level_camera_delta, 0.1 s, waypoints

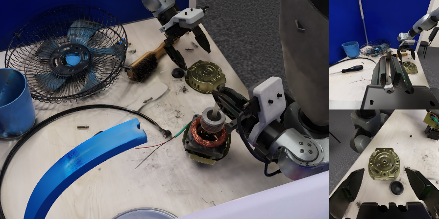R 75 617 706, 56 64 -53, -69 0 -73, 81. L 95 474 452, -62 -2 78, 78 3 62, 8. Camera 668, 0 75 66, 100 0 0

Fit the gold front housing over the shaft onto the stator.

R500500500500500500501 L498511499500499500492
